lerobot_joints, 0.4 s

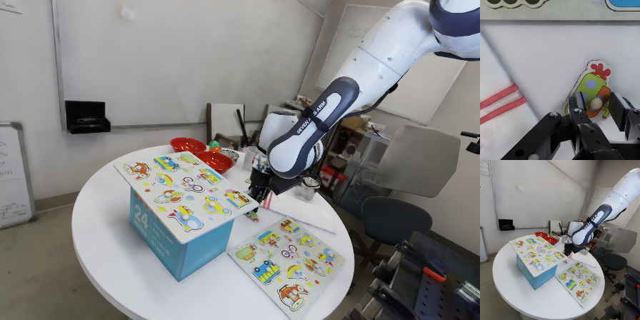R joints -13 56 5 -106 -16 161 6, 589 -59 21, 0 -1 -100, 0 100 -1, 31. Camera 254 499 485, 56 -72 -42, -69 -68 24
{"j1.pos": -12.6, "j2.pos": 55.7, "j3.pos": 5.1, "j4.pos": -106.3, "j5.pos": -16.3, "j6.pos": 161.0, "j7.pos": 6.4, "grip.pos": 35}

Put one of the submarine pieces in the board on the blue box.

{"j1.pos": -12.6, "j2.pos": 56.1, "j3.pos": 5.1, "j4.pos": -105.9, "j5.pos": -16.3, "j6.pos": 161.0, "j7.pos": 6.2, "grip.pos": 31}
